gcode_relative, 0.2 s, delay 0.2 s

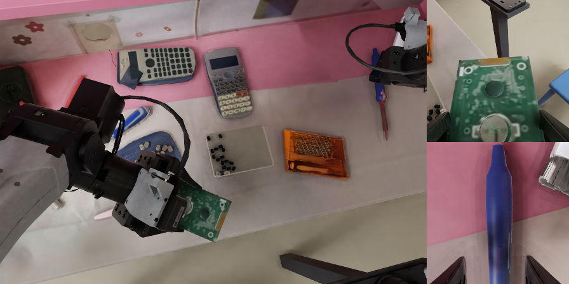R 415 -446 33, 23 -6 -97, -27 -96 0, 46. L 232 31 115, -45 -74 -51, -82 56 -10, 66. Camera 203 42 582, 24 -16 -96, -21 -97 10

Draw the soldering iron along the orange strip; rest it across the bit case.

T1 G91 G1 X-0.6 Y0.4 Z-4.5 A0.2 B0.5 C-0.1 S45.3
T2 G91 G1 X0.0 Y0.0 Z0.0 A0.0 B0.0 C0.0 S25.0
